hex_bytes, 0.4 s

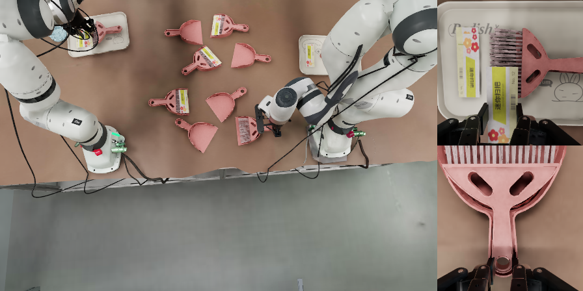R 251 1143 340, 9 100 1, -9 0 100, 24. L -643 1079 785, -2 100 2, 98 2 19, 39. Camera 1161, -1 98 22, 100 1 0

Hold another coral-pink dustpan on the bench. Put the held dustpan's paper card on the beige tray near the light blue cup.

800800800800800800FFF9FC5D481381B7FD7DCFFF
